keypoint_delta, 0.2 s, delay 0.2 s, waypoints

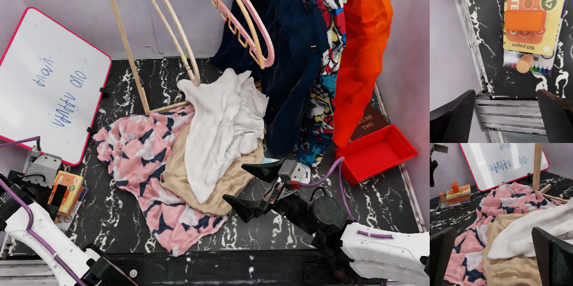R 43 751 339, -83 -23 51, 50 10 86, 91. L -455 824 303, -24 83 50, 91 37 -17, 74. Camera 957, -1 86 51, 100 1 0

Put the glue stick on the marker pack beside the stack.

R501500501497500494501501502 L501501500504500502496496504
